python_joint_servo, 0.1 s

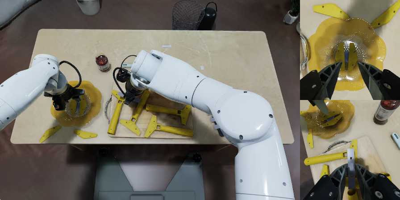R joints -1 -88 -28 -57 80 42 29, 480 105 77, 2 34 -94, 95 -30 -9, 17. L joints 12 -33 9 -76 40 -55 -47, 453 345 46, 2 0 -100, -12 99 0, 40. Camera 154 11 851, 38 1 -93, 6 -100 2
right.servo_j([-0.015, -1.532, -0.488, -0.990, 1.392, 0.741, 0.513])
right.gripper.move(0.017)
left.servo_j([0.208, -0.576, 0.163, -1.327, 0.692, -0.967, -0.827])
left.gripper.move(0.040)

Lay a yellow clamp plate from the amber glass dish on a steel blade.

right.servo_j([-0.030, -1.553, -0.479, -0.956, 1.417, 0.758, 0.487])
right.gripper.move(0.013)
left.servo_j([0.177, -0.590, 0.214, -1.287, 0.780, -1.030, -0.716])
left.gripper.move(0.039)
